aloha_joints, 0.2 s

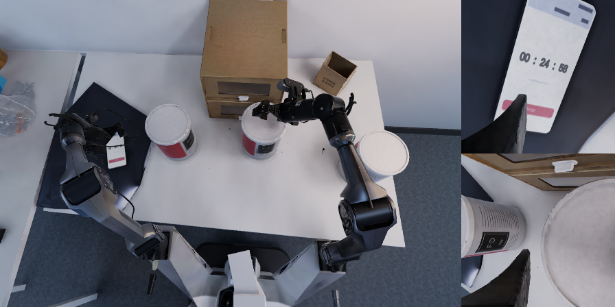R joints 13 96 -93 38 62 1, 394 -70 245, 29 59 -75, 16 -80 -58, 99. L joints 32 108 -83 -13 64 8, 342 493 87, 17 -10 -98, 54 -82 18, 99. Camera -1 4 958, 34 5 -94, 5 -100 -3
[0.567, 1.881, -1.444, -0.230, 1.115, 0.133, 0.99, 0.223, 1.684, -1.629, 0.662, 1.088, 0.015, 0.99]

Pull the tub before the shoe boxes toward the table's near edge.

[0.591, 1.869, -1.399, -0.381, 1.140, -0.019, 1.00, 0.146, 1.641, -1.655, 0.660, 1.120, 0.247, 1.00]
